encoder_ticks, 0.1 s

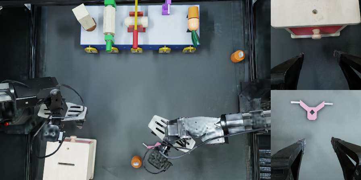R joints 9 5 25 15 48 -55, -101 -92 77, -23 17 -96, 56 83 2, 48. L joints 13 -10 46 144 -70 -55, -66 238 86, -57 5 -82, 7 100 1, 57. Camera -5 -37 868, 8 6 -99, 0 -100 -6
2150,2108,2331,2218,2592,1423,48,2196,1937,2572,3687,1257,1422,57

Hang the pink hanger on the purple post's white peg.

2185,2134,2339,2266,2524,1452,48,2196,1937,2572,3687,1257,1422,58
